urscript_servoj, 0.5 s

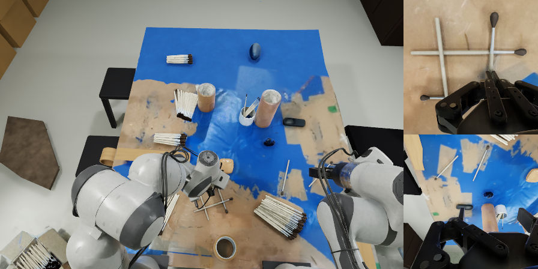R joints -4 -62 -6 -161 -4 126 -9, 346 -350 381, 45 -1 -89, -2 100 -2, 88. L joints -11 16 -21 -145 11 158 27, 373 47 23, -2 0 -100, 94 35 -2, 6. Camera 43 51 1140, 49 3 -87, 5 -100 0
servoj([-0.0628, -1.0871, -0.1089, -2.8178, -0.0732, 2.2022, -0.1486]) # right
rq_move(0) # right
servoj([-0.1998, 0.2739, -0.3589, -2.5379, 0.1873, 2.7647, 0.4699]) # left
rq_move(238) # left

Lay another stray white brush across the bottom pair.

servoj([-0.2180, 0.2843, -0.3419, -2.5347, 0.2138, 2.8006, 0.4357]) # left
rq_move(255) # left
